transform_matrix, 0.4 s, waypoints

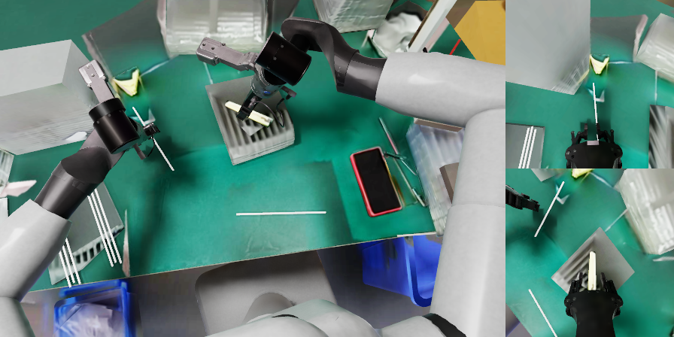R 514 -134 102, 24 24 -94, 68 -73 -1, 45. L 541 132 63, 33 7 -94, 21 -98 1, 22. Camera 142 -52 860, 28 -5 -96, -34 -94 -5
right matrix: 0.690 0.681 0.245 0.514 0.638 -0.732 0.240 -0.134 0.342 -0.009 -0.940 0.102; gripper: 0.045
left matrix: 0.918 0.212 0.334 0.541 0.202 -0.977 0.067 0.132 0.341 0.006 -0.940 0.063; gripper: 0.022

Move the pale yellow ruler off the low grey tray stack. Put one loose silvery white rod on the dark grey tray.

right matrix: 0.687 0.682 0.251 0.516 0.641 -0.731 0.233 -0.136 0.342 0.001 -0.940 0.103; gripper: 0.044
left matrix: 0.922 0.252 0.295 0.558 0.241 -0.968 0.072 0.119 0.304 0.005 -0.953 0.047; gripper: 0.021
